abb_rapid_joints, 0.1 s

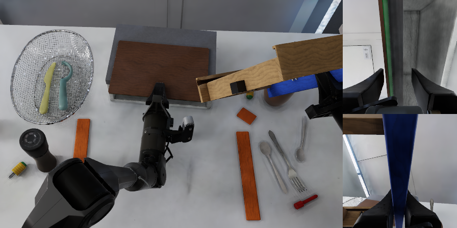R joints -17 83 -42 -53 -59 54, 406 -285 325, 92 38 9, 39 -89 -23, 12. L joints -47 135 -70 -45 -67 106, 488 28 96, 100 -6 -4, -3 3 -100, 46. Camera 5 7 861, 49 -1 -87, 2 -100 3
T_ROB_R: MoveAbsJ [-17.5,83.0,-41.6,-52.7,-58.7,54.1], vmax, fine, tool0;
T_ROB_R: g_MoveTo 12.0;
T_ROB_L: MoveAbsJ [-46.8,134.7,-69.7,-45.0,-67.5,106.4], vmax, fine, tool0;
T_ROB_L: g_MoveTo 45.9;

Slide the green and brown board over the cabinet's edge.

T_ROB_R: g_MoveTo 0.0;
T_ROB_L: MoveAbsJ [-46.8,134.6,-70.5,-45.0,-68.6,105.9], vmax, fine, tool0;
T_ROB_L: g_MoveTo 46.3;
